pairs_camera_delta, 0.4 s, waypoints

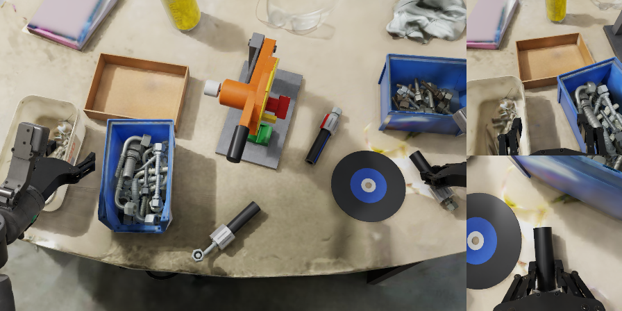R 407 36 1124, -38 -4 92, 87 -36 35, 24. L -299 -6 1008, 26 -53 81, 95 27 -13, 72. Camera 1100, 0 -34 -94

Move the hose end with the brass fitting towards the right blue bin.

R: position x=-2 y=+0 z=+4 rotation rx=+0.1 ry=-0.4 rz=-0.1 grip=+18
